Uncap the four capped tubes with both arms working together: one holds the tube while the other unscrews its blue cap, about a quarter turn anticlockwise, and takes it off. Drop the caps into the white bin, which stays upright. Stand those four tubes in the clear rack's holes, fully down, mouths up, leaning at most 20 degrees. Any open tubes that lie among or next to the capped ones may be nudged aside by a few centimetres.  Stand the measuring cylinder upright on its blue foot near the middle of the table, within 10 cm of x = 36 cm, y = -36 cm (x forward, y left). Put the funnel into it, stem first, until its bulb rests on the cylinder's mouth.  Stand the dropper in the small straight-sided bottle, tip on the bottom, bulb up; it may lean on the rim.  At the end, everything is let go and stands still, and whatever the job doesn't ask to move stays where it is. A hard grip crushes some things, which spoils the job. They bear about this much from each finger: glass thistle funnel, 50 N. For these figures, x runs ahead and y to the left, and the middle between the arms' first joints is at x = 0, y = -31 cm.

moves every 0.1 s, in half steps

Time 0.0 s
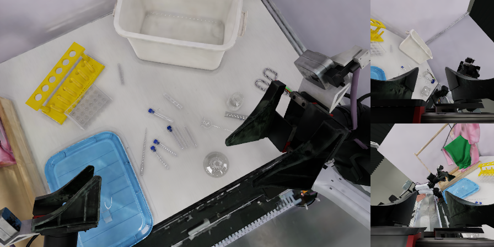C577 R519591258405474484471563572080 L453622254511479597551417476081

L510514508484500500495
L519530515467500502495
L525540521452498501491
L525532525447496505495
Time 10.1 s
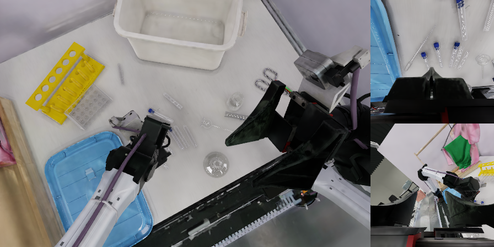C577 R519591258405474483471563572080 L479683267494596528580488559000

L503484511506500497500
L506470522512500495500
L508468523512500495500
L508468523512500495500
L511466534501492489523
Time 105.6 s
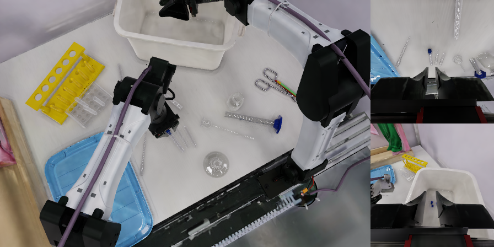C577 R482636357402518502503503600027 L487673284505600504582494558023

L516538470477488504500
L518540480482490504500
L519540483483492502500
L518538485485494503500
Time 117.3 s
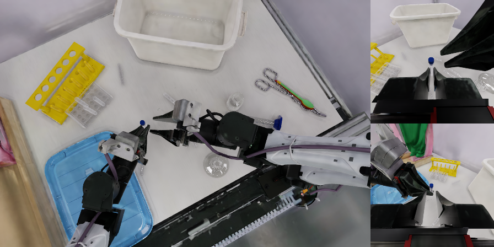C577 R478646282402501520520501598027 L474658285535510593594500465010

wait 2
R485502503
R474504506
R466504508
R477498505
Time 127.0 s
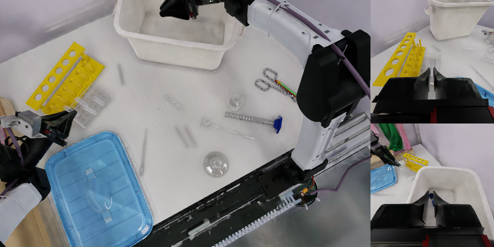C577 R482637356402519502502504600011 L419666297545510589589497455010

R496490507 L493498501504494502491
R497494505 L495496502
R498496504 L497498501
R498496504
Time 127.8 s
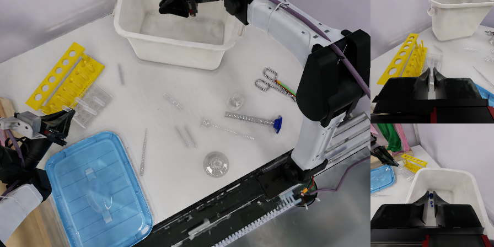C577 R482636357402518503503502600011 L418665297542509590591499458010

hold
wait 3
R501500498500500500517 L498502499
R501500498500500500517 L496502498
R501500498500500500516 L496506498
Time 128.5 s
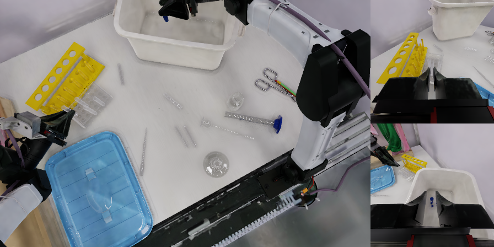C577 R482636357402518503503503600026 L418666297542509590591498458010

L498508499
L503510499
L503510499
L503508499
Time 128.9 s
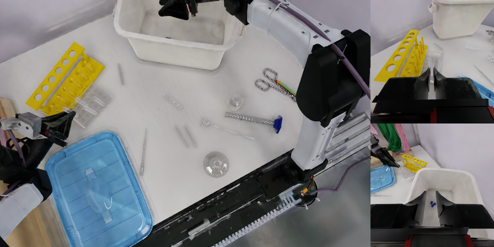C577 R482636357402518503503503600027 L417668297542510590591497458010

L503508499
L504512500
L502514501
L502516501
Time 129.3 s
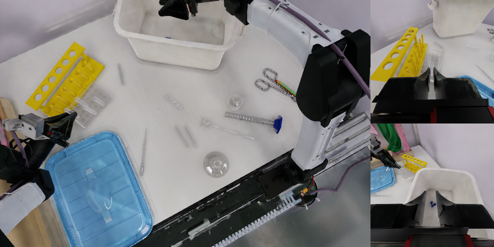C577 R482636357402518503503502600027 L417671297542510590591497458010

L503514499
L503518499
L504522497
L504528497
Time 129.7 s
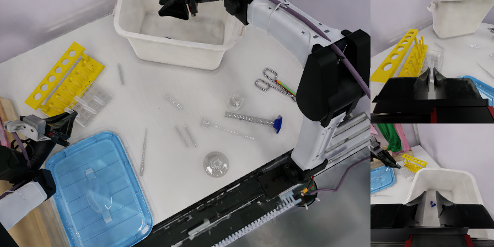C577 R482636357402518503503502600027 L417671298542507590590501457010

L505534496495502497491
L503534495493500496491
L503534495489500494491
L504534493488500493491
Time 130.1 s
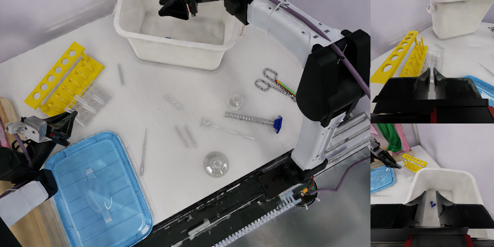C577 R482636357402518503503502600027 L417671298543505590590503457010

L504534493488498493491
L504534493488498493491
L504534493488498493491
L504534493486500492491
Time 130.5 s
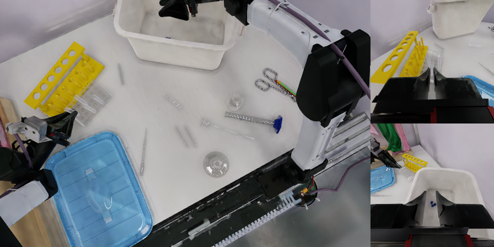C577 R482636357402518503503503600027 L417671298543505590590504457010

L504534493486500492491
L504530493488500493491
L504530493488500493491
hold
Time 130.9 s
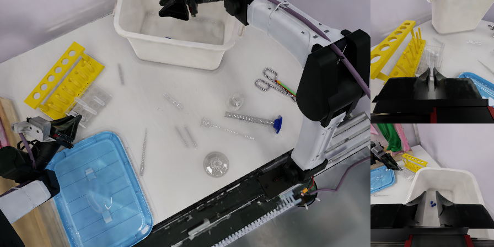C577 R482636357402518503503503600027 L418677297543510590590497457010

L498486504
L498486504
L498486504
L498486504
L498486504
L498488504
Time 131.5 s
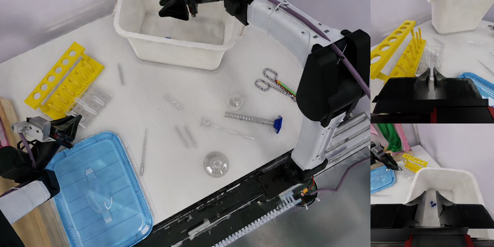C577 R482636357402518503503503600027 L418677297543510590590496457010

L498488504
L498488504
L498488504
R512482479502504488500 L498488504503500504514
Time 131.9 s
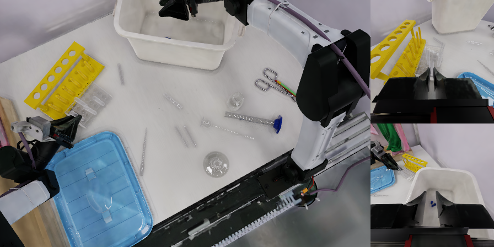C577 R482636357402518503503503600027 L418677297543510590590496457010

R523466458505508475500 L498488504503500504514
R525462454505508475500 L498488504505500503512
R536462440508508468500 L498474504505500503500
R539476430509508464500 L497458501505500503500
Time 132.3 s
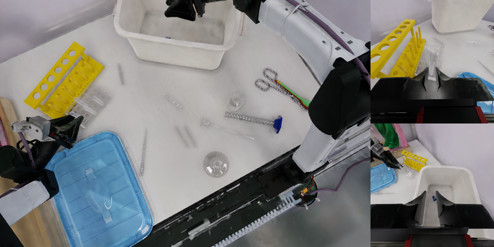C577 R487630352405528509509500600027 L418677296543512590590495457023

R535496437506508464500 L497454501505500503500
R542510432506508460500 L492438493507500504500
R550524427505510457500 L489434487507500504500
R548536433503508458500 L486442483
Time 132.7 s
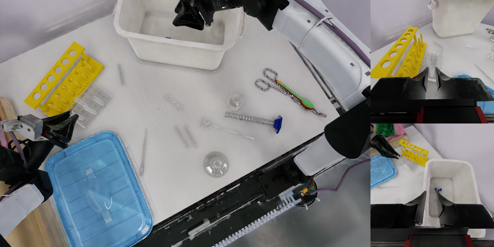C577 R492626344410540515514495599027 L417670296542511590591496458023

R551536428501508457500 L488440473
R556530428504510456500 L490442465
R552532435503510458500 L495450463502506501500
R557532431504510456500 L502468471500508500500
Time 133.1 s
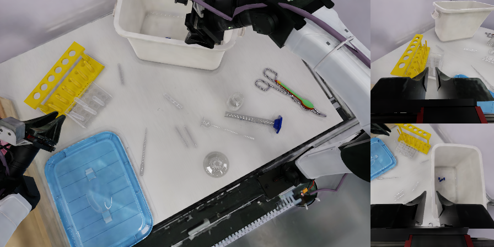C577 R500628332420556521518490598027 L413659292539509591592499461023

R560532433505510455500 L511490481500508500500
R556538444503508458500 L516508488499508497500
R561542443504510456500 L514508492499508497500
R566544443505510455500 L514506492501508498500
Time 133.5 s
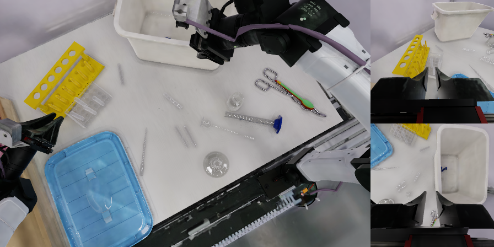C577 R506630324430567526520484597027 L413658291540510591592498460023

R559544450503510458500 L513504493501508498500
R564544451504510456500 L510504494
R571546455505512455500 L506504497
R563546460503510458500
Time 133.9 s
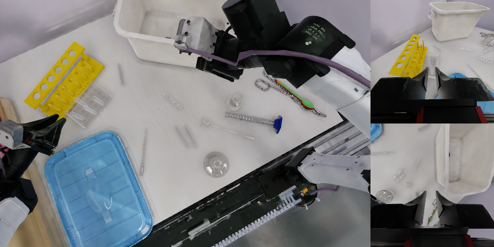C577 R514634316444577531521477595027 L414659290543510590590497457023

R569550458504512456500
R572550460504514456500
R566550463503514461500
R570552463503514458500 L497504501
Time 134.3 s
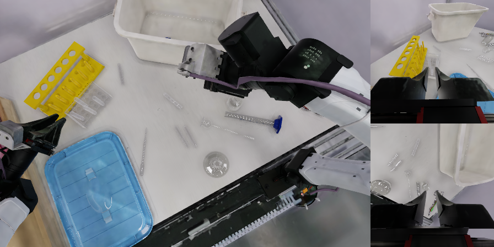C577 R524641309461585535520471593027 L415658290544509590590498456023

R573552467505516457500 L497504501
R567550470504514459500 L497506501
R573552467505516457500 L497506501
R576552469505516457500
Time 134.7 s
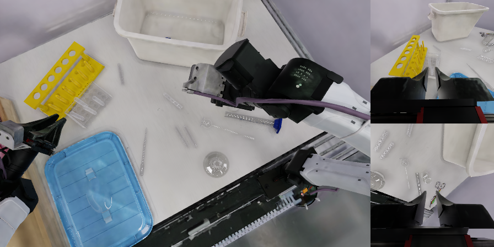C577 R532648304478589539520465591027 L415659290543509590590498457023

R570546472506516460500
R575548471505516457500
R577548472508516456500
R573544472507514458500
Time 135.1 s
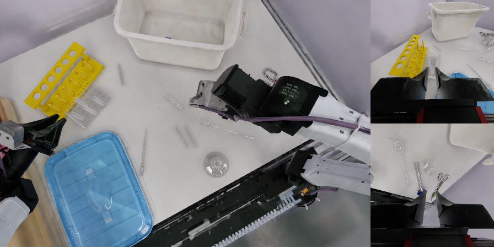C577 R540654300492590542519460590027 L414659290543509590590498457023

R578546470508514456500
R575544473509516459500
R575546473509516459500
R563544477508512465500
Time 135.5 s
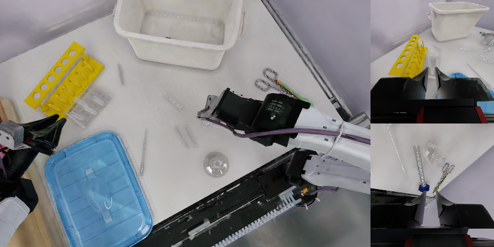C577 R550663294511589544517455588027 L414659290543509590590498457023

R545538484507508474500
R534534489506506481500
R522530494506504485500
R515524497505502487500
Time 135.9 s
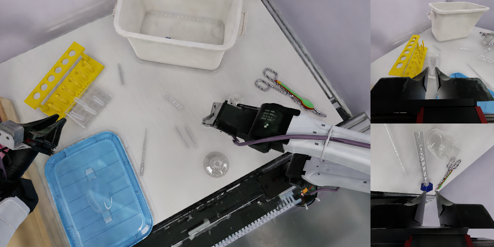C577 R555669292517588544517453587027 L414659290543509590590498457023

R513520498504502489500
R513518498505500487500
R514518499503500486500
R515518497503500486500
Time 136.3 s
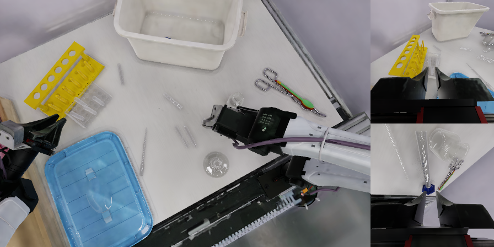C577 R555672291517588545517452586027 L414659290543509590590498457023

R517518498502500485500
R514512499503500486500
R513506501502500485500
R511502501503500486500
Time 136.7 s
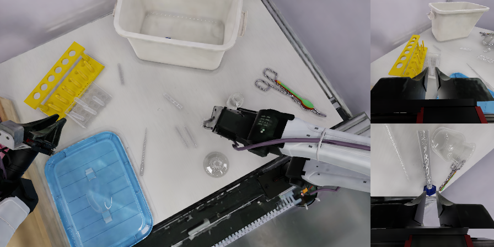C577 R555674290518587545518452586027 L414659290543509590590498457023

R512500502502500485500
R512500502502498485500
R512500502502498485500
R511498501502498488500
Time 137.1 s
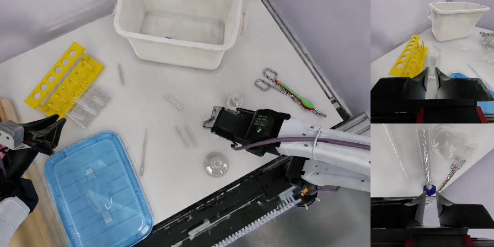C577 R556674291520587546516451586027 L414659290543509590590498457023

R509496500502498492500
R506496501
R507498499
R505498498
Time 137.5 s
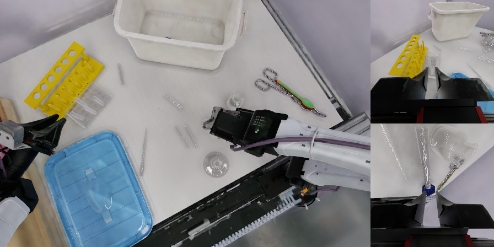C577 R556674291522586547515450585027 L414659290543509590590498457023

R504498497
hold
hold
hold
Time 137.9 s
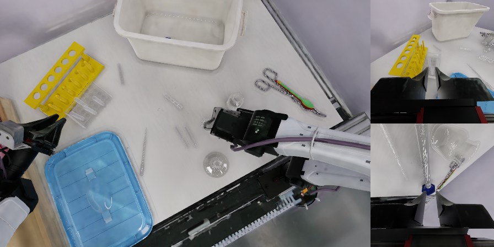C577 R557674291523585547514450585027 L414659290543509590590498457023

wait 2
R490512501
R483524502
R481534505
R484542507
R489534508
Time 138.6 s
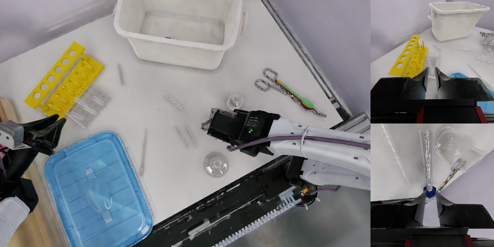C577 R556677291524585546513450586027 L414659290543509590590498457023

R491530511
R493526512
R498528512
R500522512
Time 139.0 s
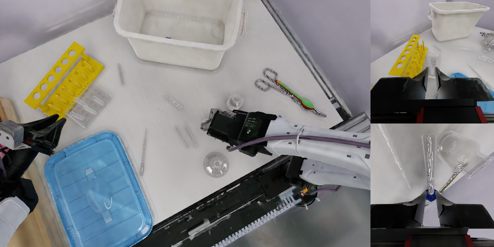C577 R555680292523585547514450585027 L414659290543509590590498457023

R499522513
R501522514
R503524515
R504524514
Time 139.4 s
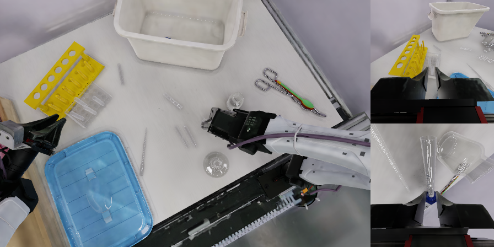C577 R556682293523586547515450585027 L414659290543509590590498457023

R500518512
R498514508
R499510506
R502508505
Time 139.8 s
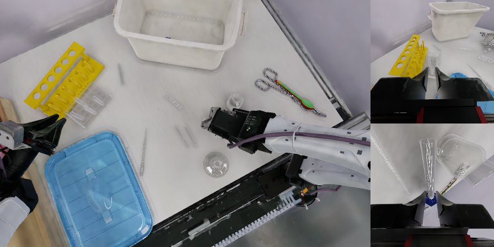C577 R556683293522586547515450585027 L414659290543509590590498457023

R502508505
R502508505
R503508504
R501506503
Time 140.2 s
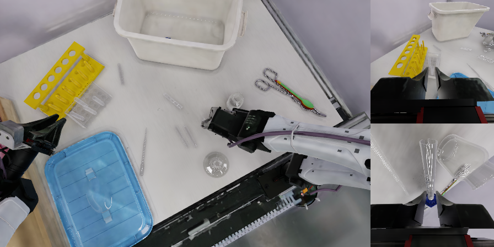C577 R556684294523586547514450585027 L414659290543509590590498457023

hold
hold
hold
hold
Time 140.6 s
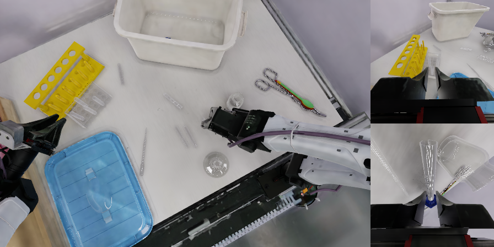C577 R556684294522586547514450585027 L414659290543509590590498457023

hold
R500504500
R501506503
R502506501498502499472
R502504501500500500472
R500502500500500500482
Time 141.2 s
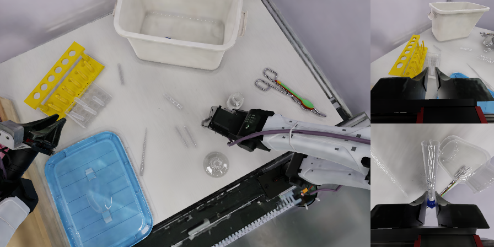C577 R556685295523585547514450585018 L414659290543509590590498457023

R501502498500500500482
R501502498500500500482
R497486489
R491468479
R488436477499498506490
R485404478498498515490
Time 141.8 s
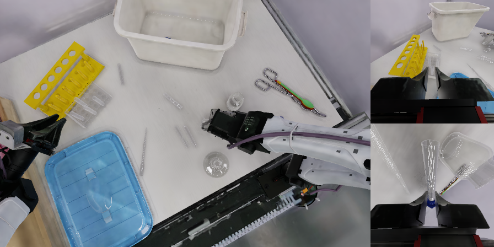C577 R556682293523586546512450586018 L414659290543509590590498457023

R479372484498498529490
R481360485497496535490
R463378480493490537490
R447400475489486540490
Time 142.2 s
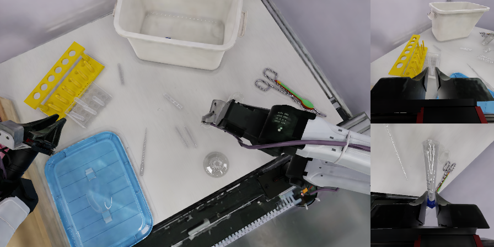C577 R551663292506587548521452585018 L414659290543509590590498457023

R425434475488482542490
R407454474489482544490
R414466478492484539490
R400464482493484546490
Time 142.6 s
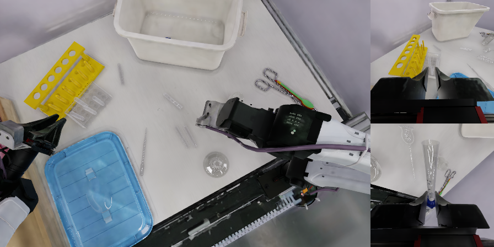C577 R543659290491590543521459589018 L414659290543509590590498457023

R389460487496486553490
R394458489497488551490
R382456490497486555490
R376452493497488560490
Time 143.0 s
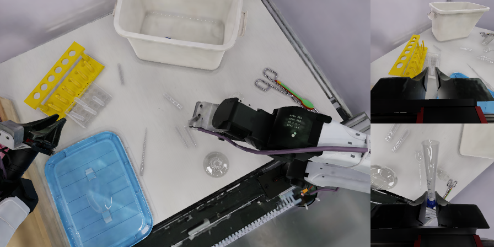C577 R534659288477588540521464591018 L414659290543509590590498457023

R387454494497490555490
R378454497498488558490
R374456497496486562490
R387460497495488554490
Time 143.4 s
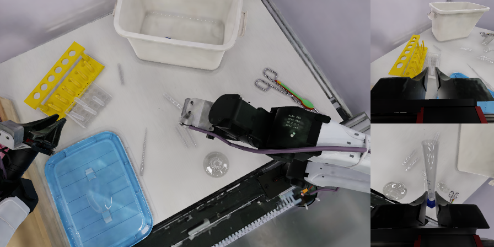C577 R520656289455581538524470592018 L414659290543509590590498457023

R384466500494486556490
R383474504494486556490
R400478504495488550490
R395476513495488554490
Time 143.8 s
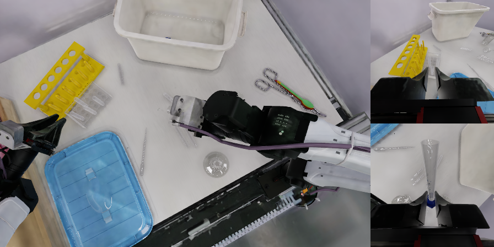C577 R509657289440573533524477594018 L414659290543509590590498457023

R386468520497486560490
R397466516497486555490
R393468521496486557490
R388462525498484561490
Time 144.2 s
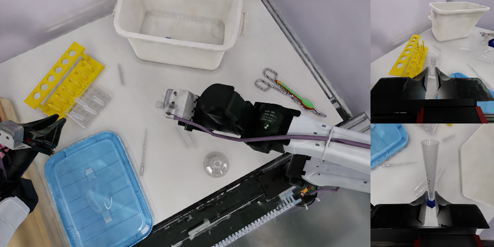C577 R500659292429564529524482596018 L414659290543509590590498457023

R398460524499486556490
R398464528498484558490
R392458530499482564490
R402454528498484561490
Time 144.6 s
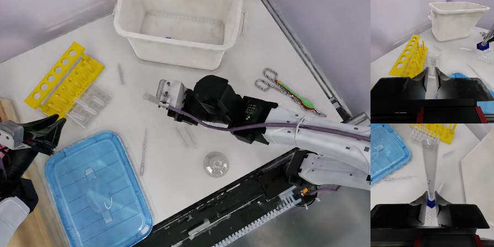C577 R487663298417550524523490597018 L414659290543509590590498457023

R399456529500482562490
R397448530500480566490
R405440527502482563490
R407446528502482563490
